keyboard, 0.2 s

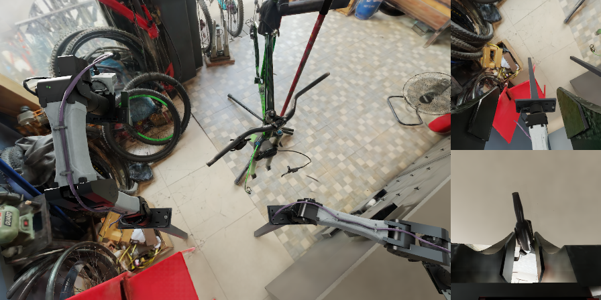R 843 930 -45, 38 92 -4, -92 38 -11, 28. L -367 584 406, 1 89 46, 100 -1 0, 87. Camera 1908, 1 89 46, 100 -1 0

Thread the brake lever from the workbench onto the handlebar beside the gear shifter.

R> f2 x28
